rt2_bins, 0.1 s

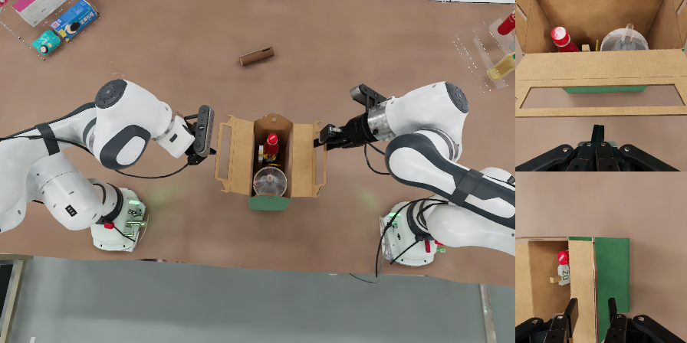R 167 -158 301, 0 55 -84, -1 -84 -55, 38. L 138 167 277, 0 -42 -91, -100 1 0, 0. Camera -145 23 1114, 26 0 -96, 5 -100 1

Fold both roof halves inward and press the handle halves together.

0 128 127 128 128 128 128 158 128 128 128 128 128 128 254
